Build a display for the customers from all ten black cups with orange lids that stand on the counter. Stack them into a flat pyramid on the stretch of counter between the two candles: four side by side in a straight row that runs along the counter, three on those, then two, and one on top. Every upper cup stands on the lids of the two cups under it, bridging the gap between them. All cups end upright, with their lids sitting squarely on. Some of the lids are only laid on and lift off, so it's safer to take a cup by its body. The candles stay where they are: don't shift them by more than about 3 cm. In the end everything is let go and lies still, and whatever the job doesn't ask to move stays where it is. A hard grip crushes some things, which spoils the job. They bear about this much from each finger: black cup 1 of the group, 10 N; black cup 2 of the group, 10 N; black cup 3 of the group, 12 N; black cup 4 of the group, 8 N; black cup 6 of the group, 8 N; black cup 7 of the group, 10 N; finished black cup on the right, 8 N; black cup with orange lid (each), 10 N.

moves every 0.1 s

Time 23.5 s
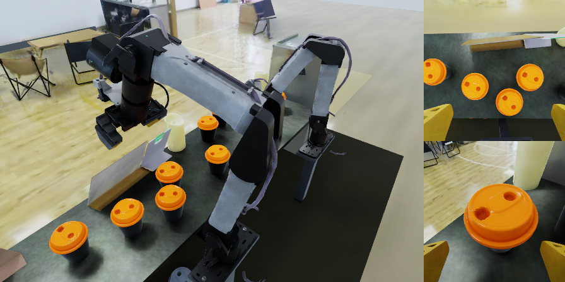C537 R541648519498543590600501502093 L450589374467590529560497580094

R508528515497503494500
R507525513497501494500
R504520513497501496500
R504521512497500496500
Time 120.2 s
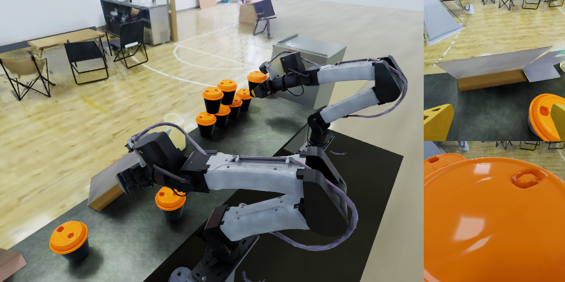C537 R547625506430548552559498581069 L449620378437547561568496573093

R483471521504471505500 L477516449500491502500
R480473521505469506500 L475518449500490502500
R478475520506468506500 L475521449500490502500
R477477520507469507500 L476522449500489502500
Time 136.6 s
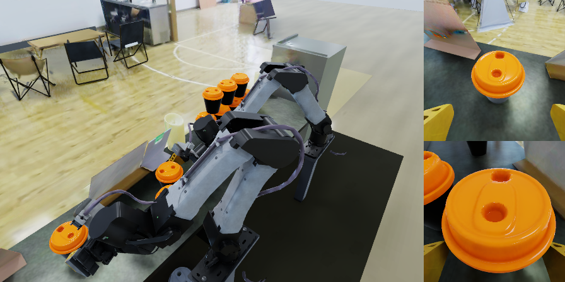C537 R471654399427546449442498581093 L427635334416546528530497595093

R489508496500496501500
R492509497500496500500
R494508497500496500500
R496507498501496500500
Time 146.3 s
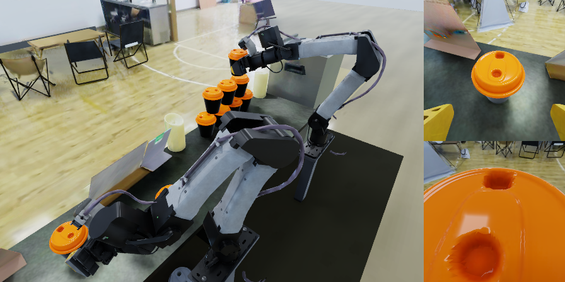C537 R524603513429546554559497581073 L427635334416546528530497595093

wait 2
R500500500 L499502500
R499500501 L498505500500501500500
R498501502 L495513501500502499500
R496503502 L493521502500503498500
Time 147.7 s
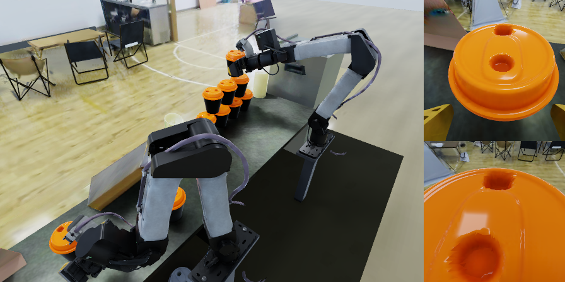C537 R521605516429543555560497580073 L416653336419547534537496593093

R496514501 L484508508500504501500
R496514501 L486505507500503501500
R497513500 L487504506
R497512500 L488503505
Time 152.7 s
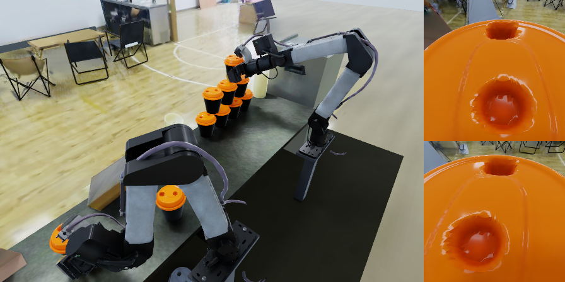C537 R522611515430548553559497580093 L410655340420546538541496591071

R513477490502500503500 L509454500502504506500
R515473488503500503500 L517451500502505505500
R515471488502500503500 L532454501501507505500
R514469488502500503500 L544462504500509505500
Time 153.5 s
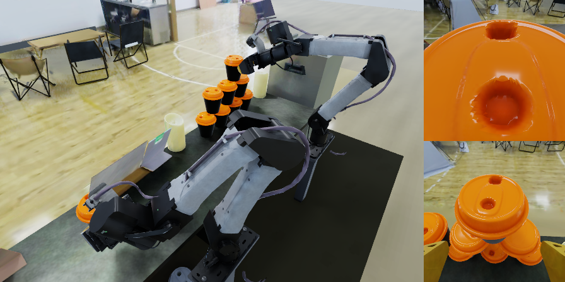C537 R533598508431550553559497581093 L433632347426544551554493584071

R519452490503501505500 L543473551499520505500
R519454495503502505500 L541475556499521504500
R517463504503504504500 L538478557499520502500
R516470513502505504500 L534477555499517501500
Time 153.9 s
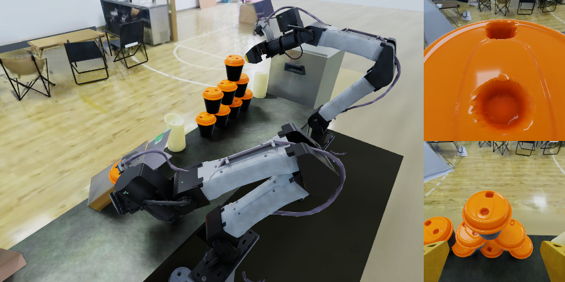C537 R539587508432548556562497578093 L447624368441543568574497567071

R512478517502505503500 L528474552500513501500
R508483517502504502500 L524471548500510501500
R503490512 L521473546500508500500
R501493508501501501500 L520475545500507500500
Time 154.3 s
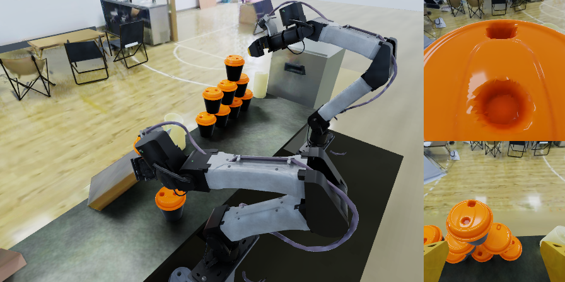C537 R542584513435547560566497575093 L458616388456543579587498550071

R500492503 L520475547500506500500
R499491501 L519475550500506499500
R499491500 L518474552500505500500
R499491500 L518475553500505500500
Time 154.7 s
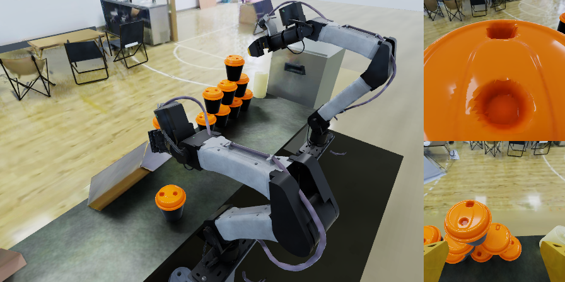C537 R542584514435547560566497575093 L468610407469544585594497535071

R500492500 L518475554500504500500
R500492500 L519475554500504501500
R500492500 L520474555501504501500
R499492500 L520475556501504501500
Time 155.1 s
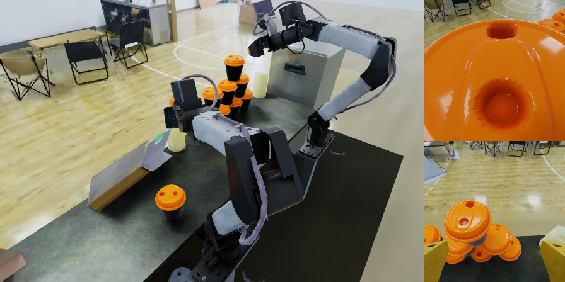C537 R542584514435547560566497575093 L476606425479547586597497525071

R499492500 L521474557502504501500
R500492500 L522475558501505501500
R499492500 L523477558501505501500
R499492500 L523478559501505501500
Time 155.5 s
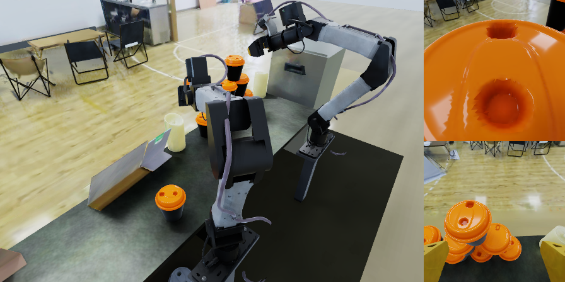C537 R542584514435547560566497575093 L486599449488546588599497514071

R499492500 L524481559501505501500
R500492500 L525483559501504501500
R500492500 L526486559500504500500
R500493499 L526488559500504500500
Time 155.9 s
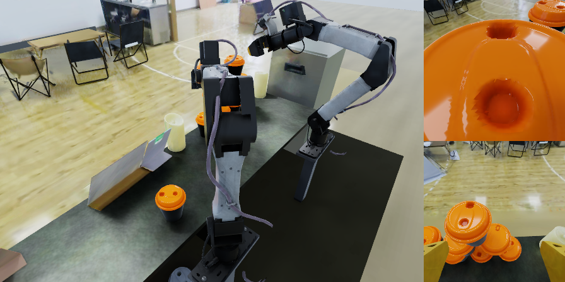C537 R542584514435547560566497575093 L496595470496547588600498506071

R500493499 L523493558500504500500
R500493500 L522497555500504501500
R500494500 L516506544
R500494499 L511512535501501501500
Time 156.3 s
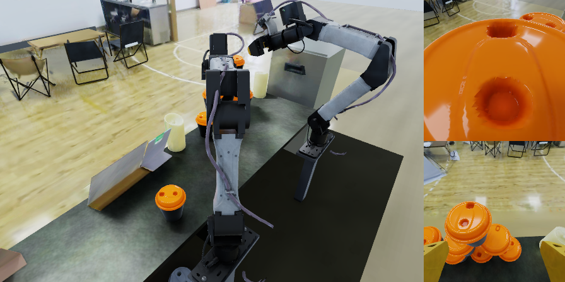C537 R542583514435547560566497575093 L504596487500547588600498501071

R500495499 L504512521
R500494500 L499508513
R500494500 L497500506
R500494500 L497496504
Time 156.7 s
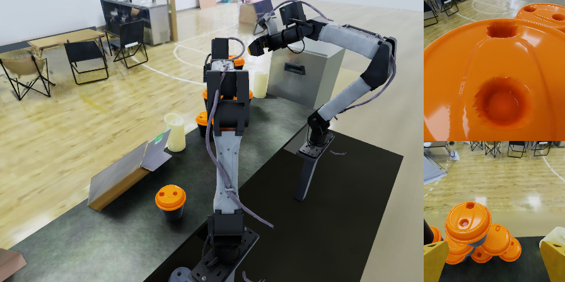C537 R542583514435547560566497575093 L505601492501548588600498500071

R500495499 L498497503
R500495500 L498497503
R500496500 L498497503
R500496499 L498497503
R500496500 L498497503
R500496500 L498497503
R500496499 L498497503
R500496500 L498497503
R500496500 L498497502
R500496499 L499498502
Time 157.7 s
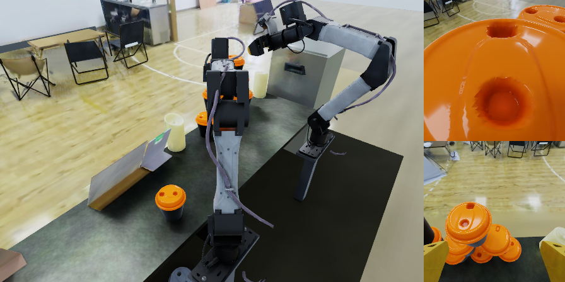C537 R542583514435546560566497575093 L505601492500547588600498501070

R500496499 L499498501
R500496500
R500496500
R500496499
R500496500
R500496500
R500496499
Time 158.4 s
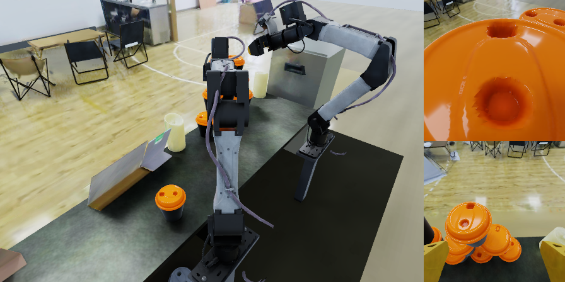C537 R542583514435546560566497575093 L505600492500547588600498501070

R500496500
R500496500
R500496500
R500496499
R500496499
R500496500
R500496500
R500496500 L500501502
R500497499 L500502503
R500497499 L501504506
R500497500 L502506508
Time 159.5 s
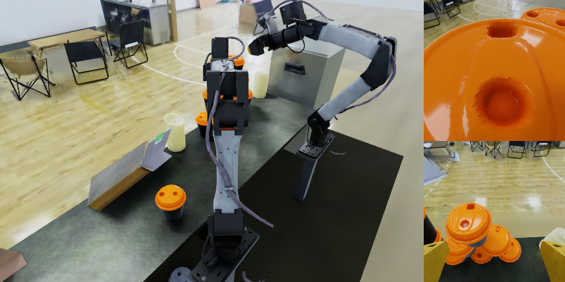C537 R542583514434546560566497575093 L505601494500547588600498501070

R500497500 L503509509
R500498500 L504511508
R500498500 L504510506
R500498499 L503508505
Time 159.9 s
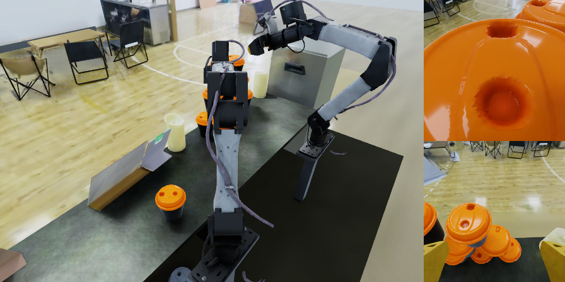C537 R542583514434546560566497575093 L505604496499547588600498501070

R500498499 L503506504
R500498500 L502508504
R500498500 L502508504
R500498499 L502508504
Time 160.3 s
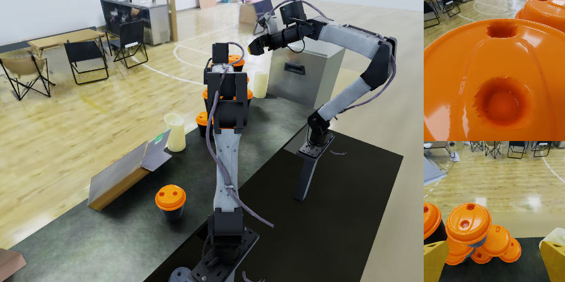C537 R542583514434546560566497575093 L505606498499547588600498502070

R500498499 L502508503
R500498500 L502504502
R500498500 L502502501
R500498499 L502500500
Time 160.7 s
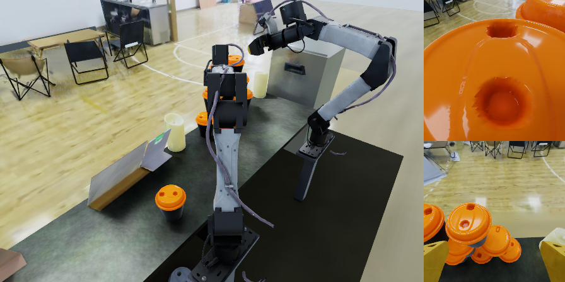C537 R542583514434546560566497575093 L505608498499547588600498501070

R500498499 L503501500
R500498500 L502501500
R500498500 L502501500
R500498500 L502501500
R500498499 L502501500
R500498499 L502501500
R500498500 L502501500
R500498500 L502501500
R500498499 L502501500
R500498500 L502501500
R500498500 L501502500
R500498499
R500498500
R500498500
R500498499
R500498499
R500498500
R500498500
R500498499
R500498499
R500498500
R500498500
R500498500 L500501499499501500524
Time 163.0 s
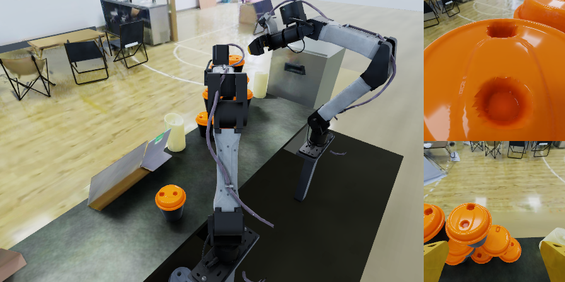C537 R542583514434546560566497575093 L506607498500547588600498501076

R500498499 L500501499499501500524
R500498499 L500501500499501500511
R500498500
R500498500
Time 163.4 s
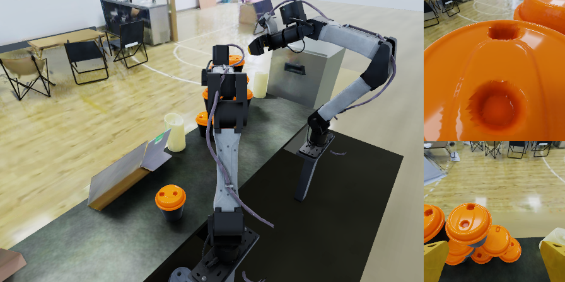C537 R542583514434546560566497575093 L506608499500547588600498501093

hold
R500498499 L500496496
R500498499 L500493493
R500498499 L499485485
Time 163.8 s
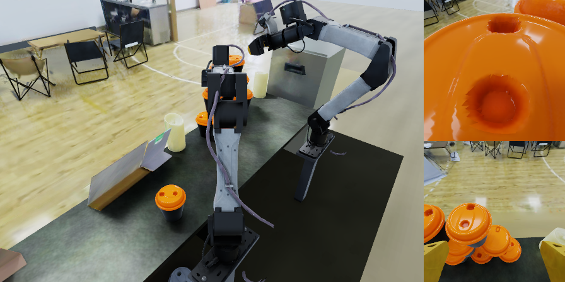C537 R542583514434546560566497575093 L506609498500548588600498501093

R500498500 L499478477
L499468469
L498456467503500500500
L498448463504500500500
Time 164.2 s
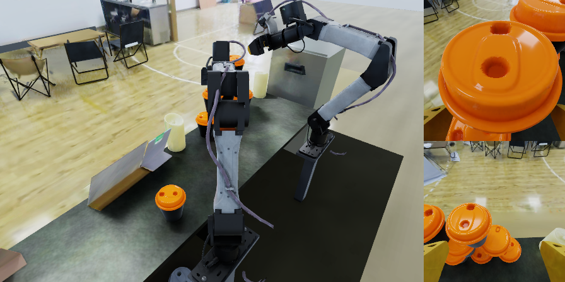C537 R542583514434546560566497575093 L506603491500549587600498501093

L497447461503500500500
L492449453
L487451447
L480459440
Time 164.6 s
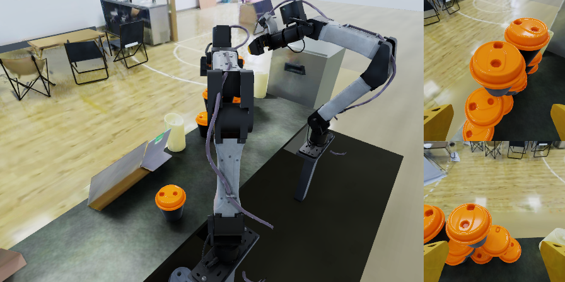C537 R542582514434546560566497575093 L505588477500549587600498502093

L471466436
L467477434502500501500
L469484435
L470489435500501501500
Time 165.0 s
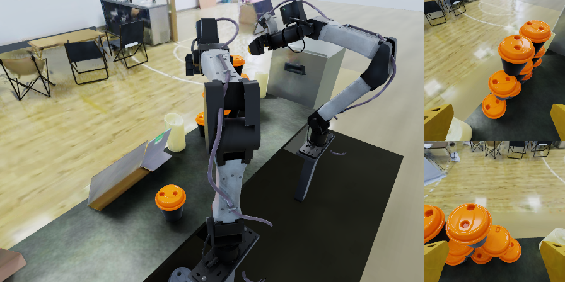C537 R542582514434546560566497575093 L494580456497548588600497505093

L471491436500501501500
L472493436501501501500
L473495436501501501500
L473498436501500501500
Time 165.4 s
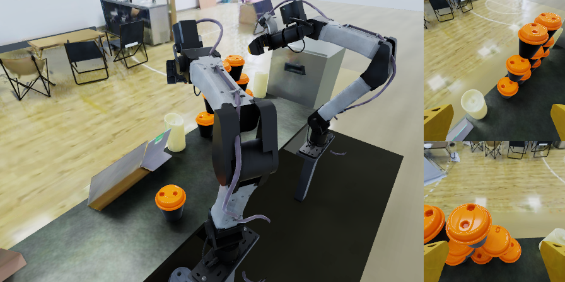C537 R542582514434546560566497575093 L482577435492548587599496511093

L474499438501500502500
L475501439501500502500
L477501440501500502500
L478503440502499502500
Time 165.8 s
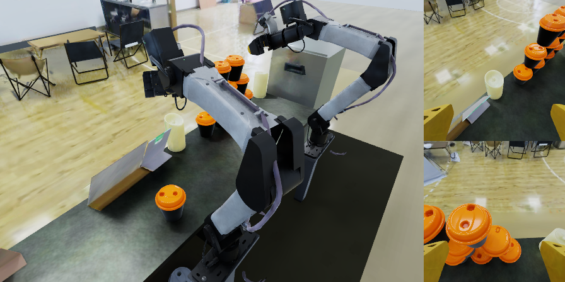C537 R542582514434546560566497575093 L469576414484548586598496521093

L479503442502499502500
L480503444502498502500
L481503447502498502500
L482502449503497503500
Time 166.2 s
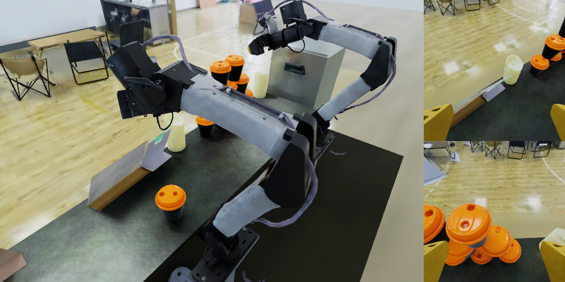C537 R542582514434546560566497575093 L460578396475550583595494532093

L481499450504496505500
L481497452504495507500
L481496454503494508500
L484494463503495508500
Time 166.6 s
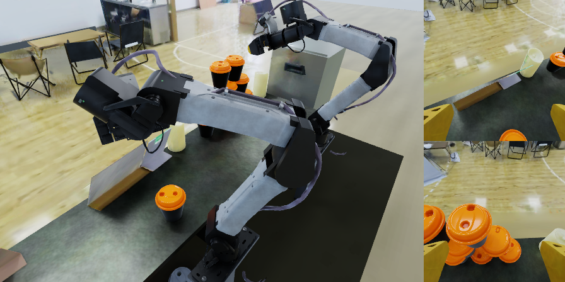C537 R542582514434546560566497575093 L450581375462550578588492547093

L487493469502496508500
L493491480502499508500
L496491487502500507500
L501490495502502507500
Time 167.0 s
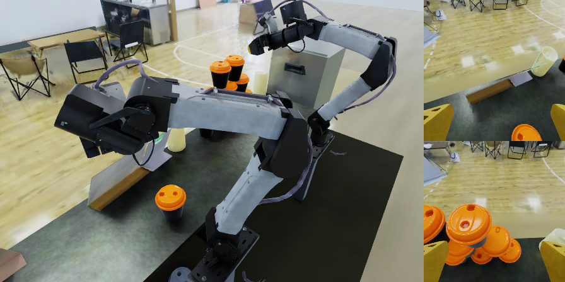C537 R542582514434546560566497575093 L446582367457549576585494552093

L504491499502502505500
L505492501502502504500
L505492501502502504500
L505492501502502504500
L505492501502502504500
L505492501502502504500
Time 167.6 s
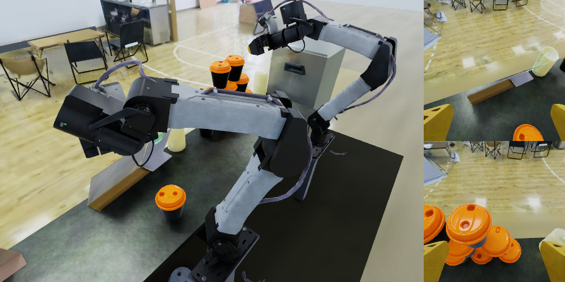C537 R542582514434546560566497575093 L445582367457549576585495552093

L505492501502502504500
L504493501502501503500
L504494501
L502497500
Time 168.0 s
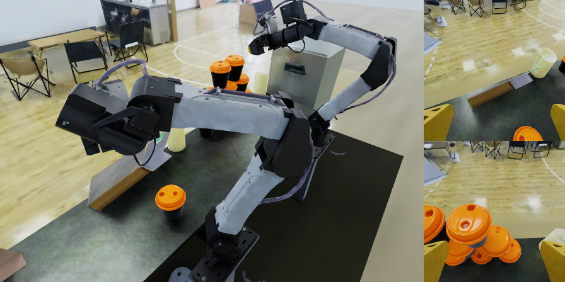C537 R542582514434546560566497575093 L446580367456546577586496551093

hold
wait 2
R498501496500499500500
R496503492500498500500
R491507482500495500500
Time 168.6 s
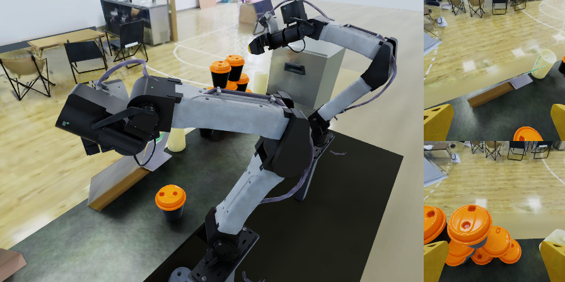C537 R542581513433544560565497576093 L446580367456546577586496551093

R486512473499492499500
R481523461498489498500
R477532454497488497500
R475537447497487496500
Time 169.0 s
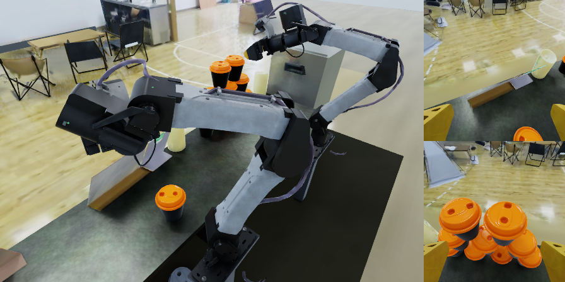C537 R534583498422542547551497586093 L446580367456546577586496551093

R475538445497488496500
R476539445498489496500
R477540447498491495500
R478540447499493495500
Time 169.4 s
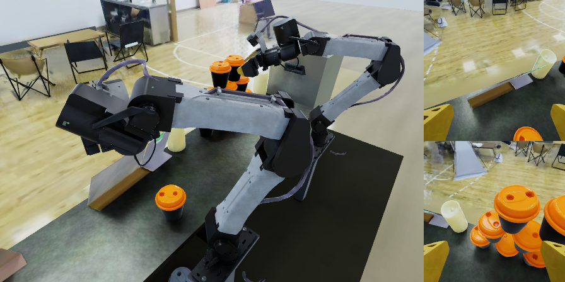C537 R525590476414541530532498595093 L446580367456546577586496551093

R477541448499494495500
R476545448499495494500
R477546449500495494500
R478546448500495494500
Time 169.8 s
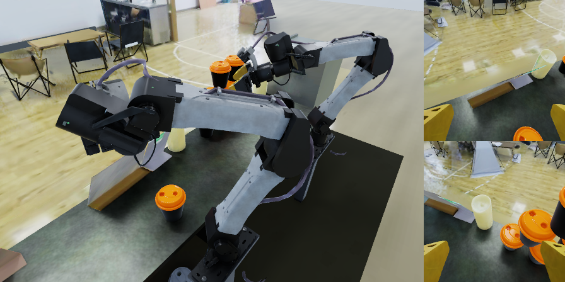C537 R516597456411541518519499598093 L446580367456546577586496551093

R479545448501495494500
R479545448501495494500
R480546447502495494500
R481546447502495494500
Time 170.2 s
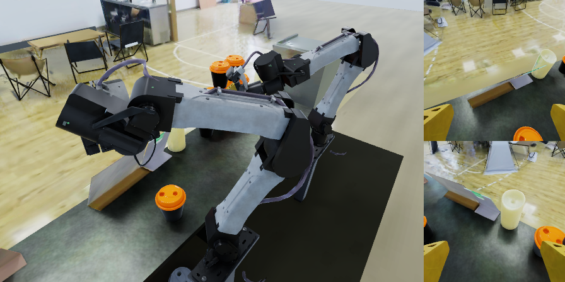C537 R507607435410543507507499600093 L446580367456546577586496551093

R481543446502494495500
R479537445502494497500
R478531443501494498500
R478530442501493499500
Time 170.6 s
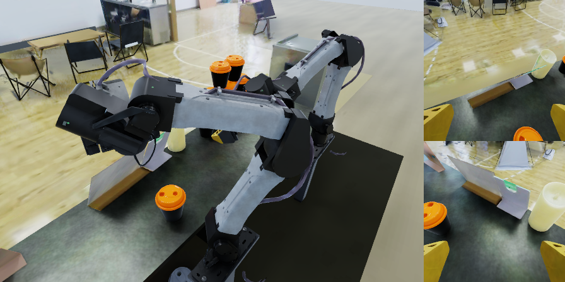C537 R500618415410544498496498600093 L446580367456546577586496551093

R479531442501493499500
R480533441502492498500
R481534440502491498500
R482534441502491498500
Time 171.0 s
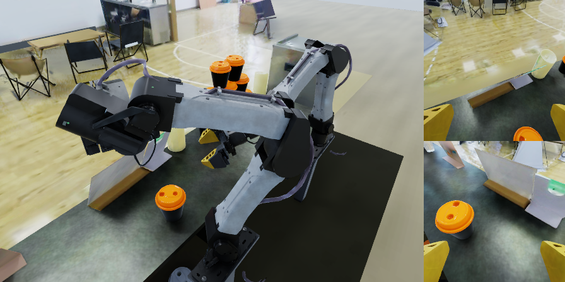C537 R493625398411544490488498599093 L446580367456546577586496551093

R485534443502490498500
R489531450502490498500
R492528457502491498500
R496523469502493498500
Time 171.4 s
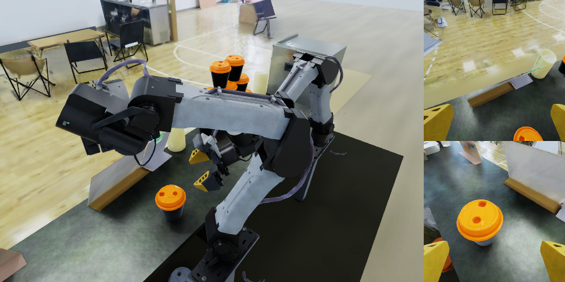C537 R487633381412544480477498597093 L446580367456546577586496551093

R498519477502494498500
R501516485502496498500
R503514490502498498500
R504514492502498498500
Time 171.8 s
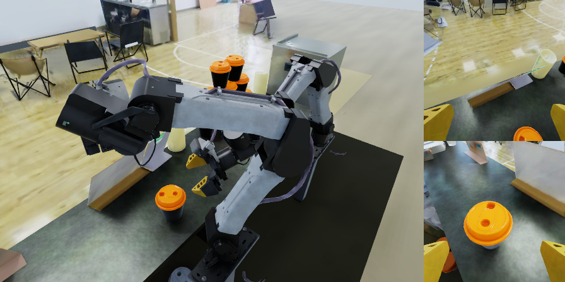C537 R486633378413543478475498597093 L446580367456546577586496551093

R504515493503499498500
R504515493503499498500
R504515494503499498500
R505515494503499497500
R505515495502499497500
R504515495502499497500
R505516495502499497500
R505516495502499497500
R505516495503499497500
R505516495503499497500
R505516495503499497500
R505516495503499497500
R505516495503499497500
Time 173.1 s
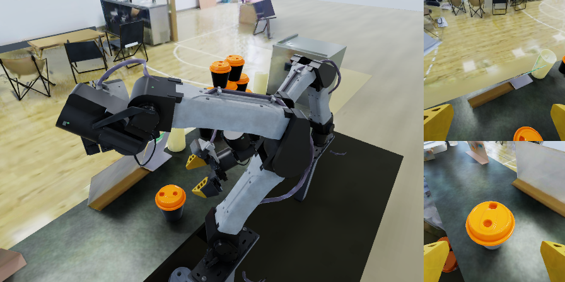C537 R486634377413544477474498596093 L446580367456546577586496551093

R504514496502500498500
R503510498
R501505501
R500502502
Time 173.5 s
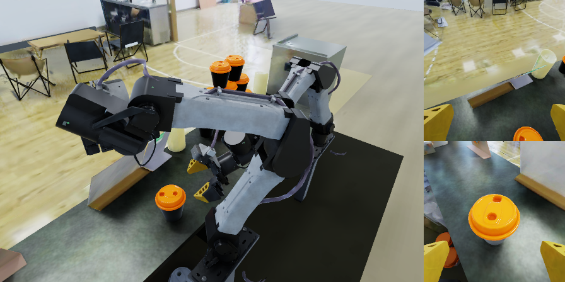C537 R487636376414545477473497596093 L446580367456546577586496551093

R500502502
R500502502
R500502502
R500502502
R500502502
R499505501
R498509500
R495518498500503499500
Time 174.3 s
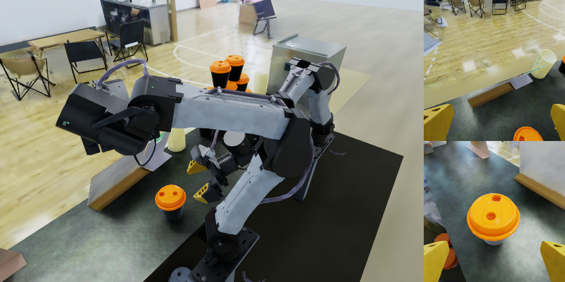C537 R486638376414545478473497596093 L446580367456546577586496551093

R492524496500504499500
R485529494500506500500
R480529493499507501500
R482521495499506501500
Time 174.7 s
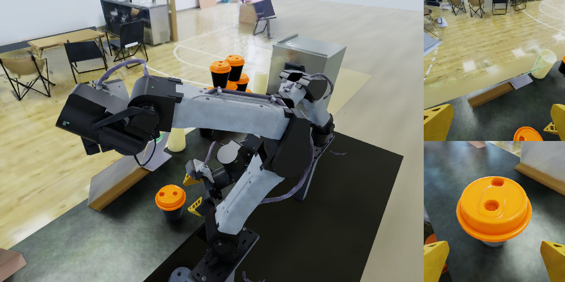C537 R482650374413547483478495597093 L446580367456546577586496551093

R482516497499505501500
R481510497498505501500
R480508497498505501500
R482509500498505501500
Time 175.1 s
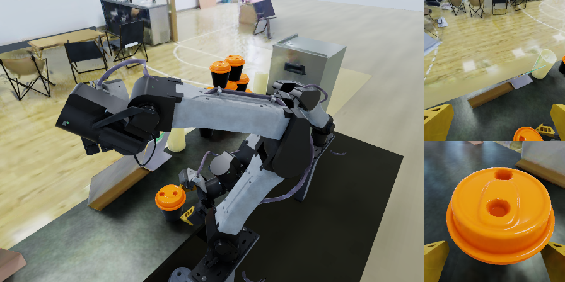C537 R477655371412546485481496598093 L446580367456546577586496551093

R487507503499504500500
R489506504499503500500
R489504504
R488503504
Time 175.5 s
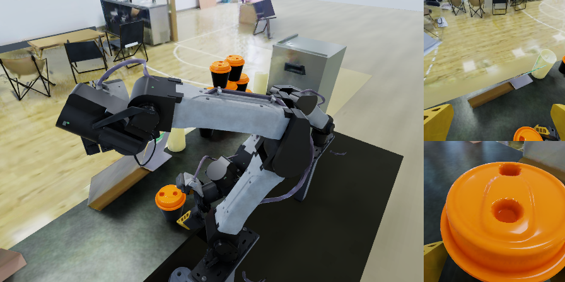C537 R475657369412545486482496598093 L446580367456546577586496551093

R487504505
R487504506500503500500
R488504507500503499500
R488505507500503499500
